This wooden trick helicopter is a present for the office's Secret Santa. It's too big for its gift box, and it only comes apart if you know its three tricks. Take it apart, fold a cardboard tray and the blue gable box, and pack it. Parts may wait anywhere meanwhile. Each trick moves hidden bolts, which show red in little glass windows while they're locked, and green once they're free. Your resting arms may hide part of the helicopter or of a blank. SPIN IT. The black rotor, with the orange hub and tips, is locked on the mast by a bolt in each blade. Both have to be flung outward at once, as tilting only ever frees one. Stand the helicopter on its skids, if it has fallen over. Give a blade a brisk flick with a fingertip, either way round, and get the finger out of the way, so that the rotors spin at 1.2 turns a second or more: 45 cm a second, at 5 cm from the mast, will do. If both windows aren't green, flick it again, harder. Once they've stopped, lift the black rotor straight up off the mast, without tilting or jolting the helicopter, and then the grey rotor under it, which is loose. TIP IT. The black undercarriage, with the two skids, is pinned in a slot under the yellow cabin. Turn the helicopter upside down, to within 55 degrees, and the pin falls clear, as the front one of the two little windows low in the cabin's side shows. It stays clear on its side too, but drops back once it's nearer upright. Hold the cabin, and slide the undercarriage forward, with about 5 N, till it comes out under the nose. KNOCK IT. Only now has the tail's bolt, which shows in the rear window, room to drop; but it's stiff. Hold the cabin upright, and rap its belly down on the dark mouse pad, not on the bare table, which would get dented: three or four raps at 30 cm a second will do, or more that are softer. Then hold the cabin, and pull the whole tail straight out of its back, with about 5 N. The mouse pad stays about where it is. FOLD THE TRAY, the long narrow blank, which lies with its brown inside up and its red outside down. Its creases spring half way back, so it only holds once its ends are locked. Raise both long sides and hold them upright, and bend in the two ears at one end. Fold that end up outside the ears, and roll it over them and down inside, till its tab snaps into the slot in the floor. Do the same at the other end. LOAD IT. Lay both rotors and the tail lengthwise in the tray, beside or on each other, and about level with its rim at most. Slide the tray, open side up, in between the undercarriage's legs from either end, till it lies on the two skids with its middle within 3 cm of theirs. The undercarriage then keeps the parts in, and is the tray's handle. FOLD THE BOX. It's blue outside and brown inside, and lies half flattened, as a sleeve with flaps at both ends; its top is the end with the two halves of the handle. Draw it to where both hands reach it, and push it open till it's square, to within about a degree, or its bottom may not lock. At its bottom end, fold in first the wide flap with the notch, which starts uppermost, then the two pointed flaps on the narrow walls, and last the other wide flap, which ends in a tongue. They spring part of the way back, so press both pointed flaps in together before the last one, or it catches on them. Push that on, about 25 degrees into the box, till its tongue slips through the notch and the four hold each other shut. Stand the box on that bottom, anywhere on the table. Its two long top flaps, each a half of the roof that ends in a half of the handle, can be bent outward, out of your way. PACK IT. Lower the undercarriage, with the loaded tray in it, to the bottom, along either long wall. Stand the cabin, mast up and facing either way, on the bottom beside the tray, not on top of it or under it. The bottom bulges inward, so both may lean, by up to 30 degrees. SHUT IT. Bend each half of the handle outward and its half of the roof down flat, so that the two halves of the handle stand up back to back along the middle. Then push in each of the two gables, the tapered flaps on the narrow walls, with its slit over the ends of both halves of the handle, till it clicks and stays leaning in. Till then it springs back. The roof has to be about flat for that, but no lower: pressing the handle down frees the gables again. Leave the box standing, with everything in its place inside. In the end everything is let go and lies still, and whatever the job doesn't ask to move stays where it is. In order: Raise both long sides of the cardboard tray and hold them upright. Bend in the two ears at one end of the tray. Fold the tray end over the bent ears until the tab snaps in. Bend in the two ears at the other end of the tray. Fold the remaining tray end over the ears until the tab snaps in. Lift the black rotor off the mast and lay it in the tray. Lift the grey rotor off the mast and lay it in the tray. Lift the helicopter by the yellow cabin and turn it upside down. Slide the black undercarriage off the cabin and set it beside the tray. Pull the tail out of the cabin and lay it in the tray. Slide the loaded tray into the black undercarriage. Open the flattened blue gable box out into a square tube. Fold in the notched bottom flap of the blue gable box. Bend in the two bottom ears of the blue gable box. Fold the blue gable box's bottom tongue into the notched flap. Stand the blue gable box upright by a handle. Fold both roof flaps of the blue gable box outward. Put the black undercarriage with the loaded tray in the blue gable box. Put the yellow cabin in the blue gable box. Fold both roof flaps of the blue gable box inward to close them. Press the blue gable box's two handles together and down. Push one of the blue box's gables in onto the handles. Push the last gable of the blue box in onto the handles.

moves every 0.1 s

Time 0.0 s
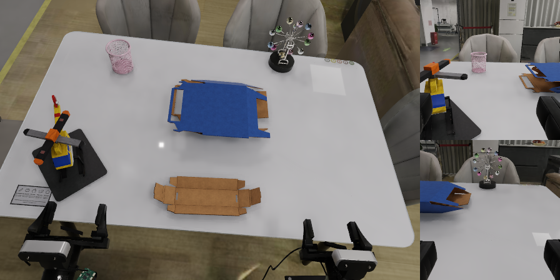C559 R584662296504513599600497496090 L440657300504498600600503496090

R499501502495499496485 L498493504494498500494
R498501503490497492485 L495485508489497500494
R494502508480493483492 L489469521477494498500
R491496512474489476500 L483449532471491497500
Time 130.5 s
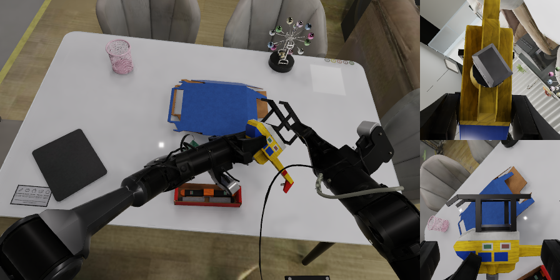C559 R557618323488555583567566466084 L536636336589505546463567564040

R503495502503500497500 L503485495502503494490
R503495502503500497500 L503487495502503495490
R503495502503500497500 L503487495502503495490
R503495502503500497500 L503487496502503495490
R503495502503500497500 L503487496502503495490
R503495502503500497500 L503487495502503495490
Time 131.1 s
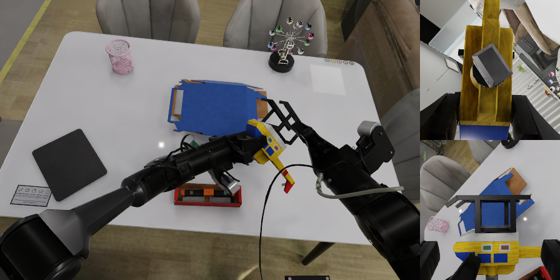C559 R558617323489554583567566466084 L537636336589505545464568564040

R503496501502500498500 L503487495502503495490
R501497501 L503487495502503495490
L503487496502503495490
L503487496503503495490
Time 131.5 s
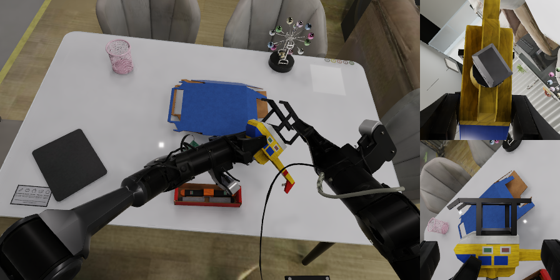C559 R558616324490553584568565467084 L537635336589505545464568564040

L503487495503503495490
L503487495503503495490
R500504505 L503487496503503495490
R499508509499499501500 L503487496503503495490
R497516519498497502500 L503487496503503495490
R495525527496496504500 L503488496503503495490
R494531532495495505500 L503488496503503495490
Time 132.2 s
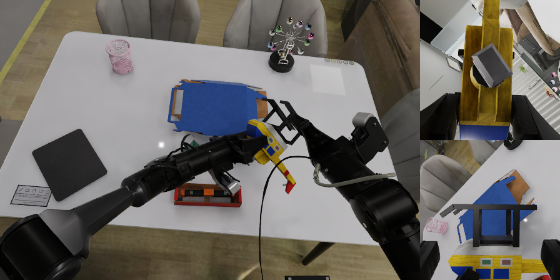C559 R558621330487555583569565468084 L537635336590503544465568564040

R493532533495494506500 L502489497502502496490
R492526528496495506500 L502491498502501497490
R492520524498497506500 L501492498502501498490
R492514519500499505500 L501492498502501498490
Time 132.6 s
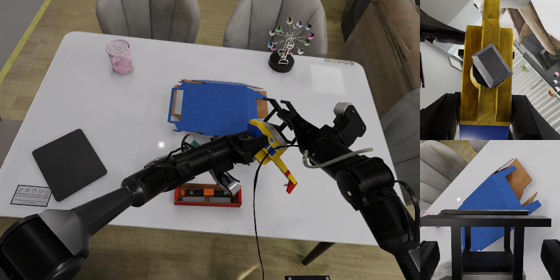C559 R556630340482559579569565467084 L537634336590503544466568565040

R493511517501500505500 L502493498502501498490
R495505509501500505500 L501493498502501498490
R498501503501500505500 L501492498502501498490
R499497499501501505500 L502493498501501497490
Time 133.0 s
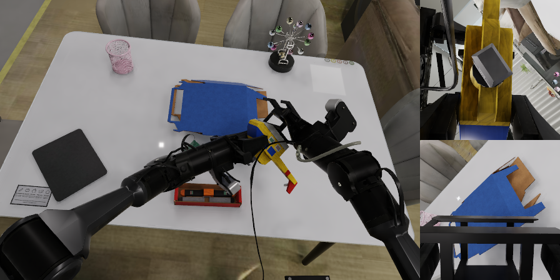C559 R555634344482559579569565468084 L537634336590502544466568565040

R499496498501501505500 L501493498501501497490
R499496498501501505500 L501492498502501498490
R499496497501501505500 L502493498502501498490
R499495497501501505500 L502493498502501498490
R499495497501501505500 L501493498502501498490
R499495497501501505500 L501493498502501498490
R499495497501501505500 L501493498501501498490
R499495497501501505500 L501493498501501498490
